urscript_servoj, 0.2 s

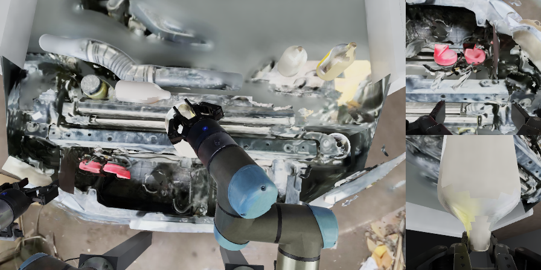R joints 88 -99 84 -122 -61 -21, 557 -59 898, 64 47 -60, -56 83 4, 29. L joints 71 -127 113 -103 -82 -16, 367 358 709, 47 -1 -88, 1 100 0, 88. Camera 357 -122 1530, 21 2 -98, 6 -100 0
servoj([1.5407, -1.7340, 1.4707, -2.1278, -1.0636, -0.3700]) # right
rq_move(170) # right
servoj([1.2446, -2.2236, 1.9745, -1.7978, -1.4390, -0.2713]) # left
rq_move(0) # left

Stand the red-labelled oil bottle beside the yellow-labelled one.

servoj([1.4455, -1.7171, 1.4504, -2.0859, -0.8735, -0.5594]) # right
rq_move(255) # right
